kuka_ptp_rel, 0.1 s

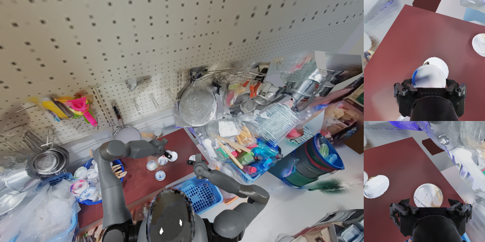R joints -20 43 -37 113 107 -26 70, 535 -164 49, 62 0 -79, 0 -100 0, 102. L joints 135 72 -63 -86 -129 25 -5, 588 60 52, 32 -23 -92, -64 -77 -3, 89. Camera -86 -19 1245, 66 -3 -75, -3 -100 2

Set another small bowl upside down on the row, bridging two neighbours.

R: PTP_REL {A1 -0.06, A2 0.27, A3 -0.23, A4 -0.75, A5 -0.43, A6 0.09, A7 -0.63}
R: GRIP(101.5)
L: PTP_REL {A1 0.25, A2 0.02, A3 0.10, A4 -0.10, A5 0.03, A6 -0.45, A7 -0.13}
L: GRIP(69.5)
